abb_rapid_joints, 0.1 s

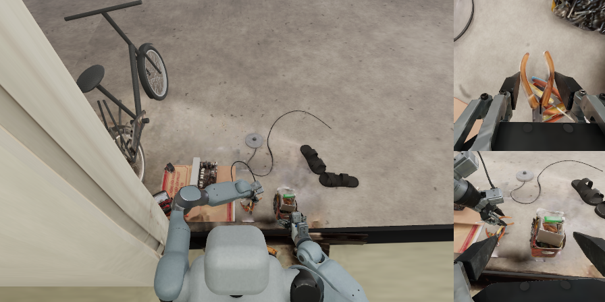R joints -115 32 43 138 60 -19 29, 383 -282 283, 82 9 -57, 12 -99 1, 101. L joints -12 -88 87 -58 -79 34 4, 564 -143 80, 25 -34 -91, -91 -39 -11, 47. Camera -102 11 1548, 57 2 -82, 0 -100 -2
T_ROB_R: MoveAbsJ [-115.1,31.8,43.2,138.3,59.9,-18.5,28.5], vmax, fine, tool0;
T_ROB_R: g_MoveTo 101.4;
T_ROB_L: MoveAbsJ [-12.4,-87.8,87.2,-58.3,-78.9,34.1,3.5], vmax, fine, tool0;
T_ROB_L: g_MoveTo 46.6;

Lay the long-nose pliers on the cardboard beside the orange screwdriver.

T_ROB_L: MoveAbsJ [-13.4,-87.7,89.7,-58.8,-74.9,31.4,3.0], vmax, fine, tool0;
T_ROB_L: g_MoveTo 2.3;
